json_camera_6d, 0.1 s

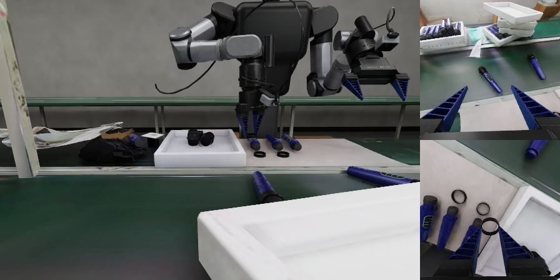R 146 -24 787, 7 98 18, -88 15 -45, 40. L 476 -119 610, -12 78 -61, -99 -4 14, 103. Camera 262, 0 -97 -26
{"right": {"position": [0.146, -0.024, 0.787], "rotation": [0.470, 0.130, -0.873, -0.880, 0.149, -0.451], "gripper": 0.040}, "left": {"position": [0.476, -0.119, 0.610], "rotation": [-0.083, -0.621, -0.779, -0.989, -0.044, 0.141], "gripper": 0.103}}

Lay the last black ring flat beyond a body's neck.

{"right": {"position": [0.166, -0.022, 0.785], "rotation": [0.489, 0.109, -0.865, -0.868, 0.150, -0.472], "gripper": 0.000}, "left": {"position": [0.476, -0.119, 0.610], "rotation": [-0.083, -0.621, -0.779, -0.989, -0.044, 0.141], "gripper": 0.103}}
